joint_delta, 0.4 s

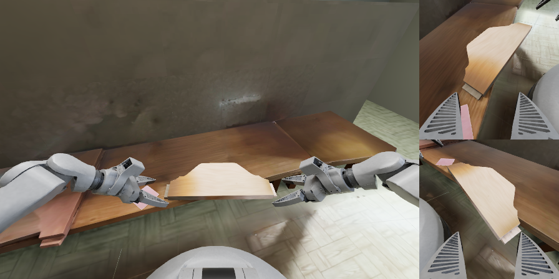R joints -64 -60 8 -115 20 -40 54, 470 -261 105, 38 51 -77, 83 -56 4, 119. L joints 64 57 -7 -122 -19 47 -50, 465 228 108, 40 -50 -77, -81 -58 -5, 119. Base. Camera 42 23 676, 81 0 -59, 0 -100 0

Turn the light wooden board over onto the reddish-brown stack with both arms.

R801474205701433610631500 L226534764680566412368499 B500500500
